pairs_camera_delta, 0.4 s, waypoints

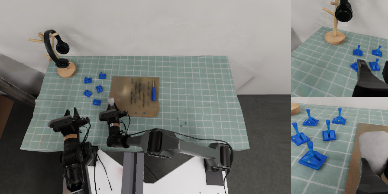R -186 48 907, -20 -74 64, 97 -21 6, 23. L -333 66 734, -28 -72 63, 96 -26 13, 26. Camera 910, 0 -38 -92

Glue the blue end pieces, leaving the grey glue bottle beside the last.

R: position x=+19 y=-1 z=-4 rotation rx=+0.5 ry=-1.3 rz=+0.4 grip=-19 | L: grip=-1
